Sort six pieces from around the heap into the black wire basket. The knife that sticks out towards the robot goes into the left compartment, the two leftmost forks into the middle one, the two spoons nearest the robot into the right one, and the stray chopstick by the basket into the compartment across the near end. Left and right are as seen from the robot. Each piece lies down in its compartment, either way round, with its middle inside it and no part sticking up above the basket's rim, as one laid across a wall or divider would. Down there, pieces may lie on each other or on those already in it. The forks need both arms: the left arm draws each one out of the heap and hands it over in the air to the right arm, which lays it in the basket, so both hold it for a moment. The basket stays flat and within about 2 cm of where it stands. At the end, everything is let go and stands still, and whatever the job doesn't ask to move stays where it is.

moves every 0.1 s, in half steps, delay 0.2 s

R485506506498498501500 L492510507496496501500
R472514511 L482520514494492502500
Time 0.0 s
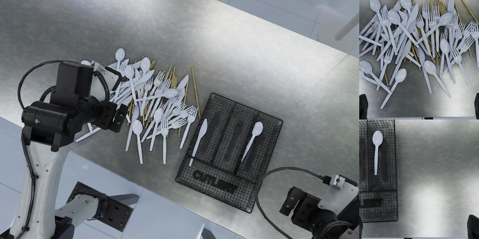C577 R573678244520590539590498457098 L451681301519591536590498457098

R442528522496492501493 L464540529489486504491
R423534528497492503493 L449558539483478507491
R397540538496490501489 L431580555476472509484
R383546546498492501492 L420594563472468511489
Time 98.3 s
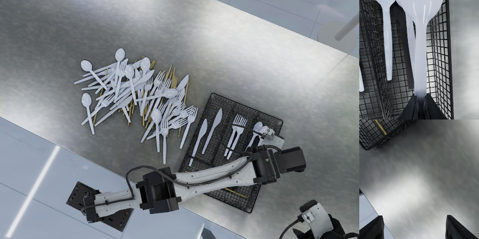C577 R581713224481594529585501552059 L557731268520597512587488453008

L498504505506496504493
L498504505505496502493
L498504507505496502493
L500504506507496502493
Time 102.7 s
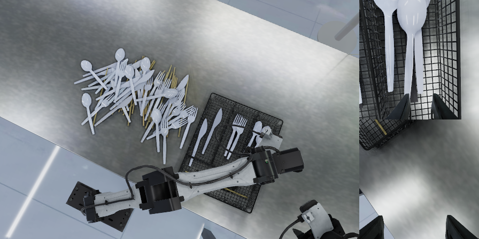C577 R581713224481594529585501552059 L555732269518597517589491455024

L328428539501496504514
L335440540501498502510
L343450533501500502514
L353452529501502502509
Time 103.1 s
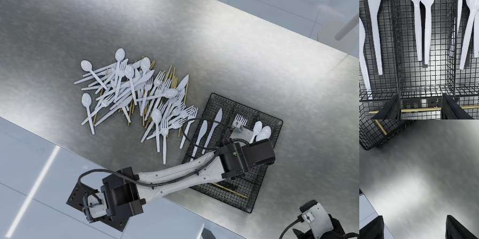C577 R581713224481594529585501552059 L526721274511598517592497460042

L371458522498504501510
L387464518498504501506
L417476507496506501506
L439484498496508501500
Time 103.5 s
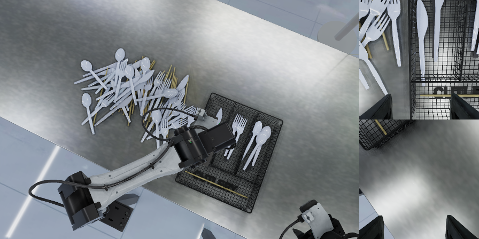C577 R581713224481594529585501552059 L504714280509598518593498463056

L467490493496508500500
L482492492496506500500
L490492491497506497500
L493492492
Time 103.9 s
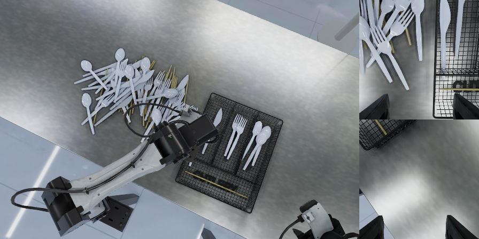C577 R581713224481594529585501552059 L497713281507598518592500462059

L493492492
L493492492
L493492494
L493492494
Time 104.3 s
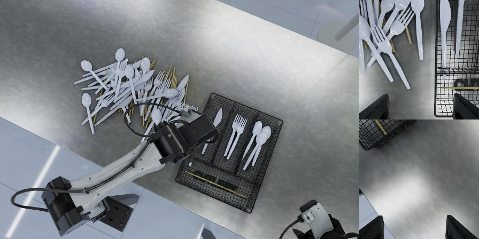C577 R581713224481594529585501552059 L497713281507598517592500461059

L493492494
L493492494
L493492494
L493492494
L496490495
L499494496
hold
